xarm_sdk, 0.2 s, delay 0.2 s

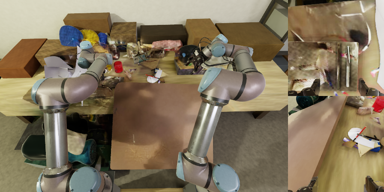R 762 -309 161, 0 55 -84, 97 22 14, 88. L 818 432 78, 10 -2 -99, 10 100 -1, 73. Camera -108 36 922, 63 1 -78, -1 -100 -2
right.set_servo_cartesian([762.2, -309.1, 161.3, 170.4, -31.8, 107.7])
right.set_gripper_position(850)
left.set_servo_cartesian([817.9, 432.3, 77.8, -179.7, 5.8, 174.4])
left.set_gripper_position(706)

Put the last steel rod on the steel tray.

right.set_servo_cartesian([762.2, -309.0, 161.1, 170.4, -31.8, 107.7])
left.set_servo_cartesian([817.9, 432.3, 81.7, -179.7, 5.8, 174.4])
left.set_gripper_position(847)
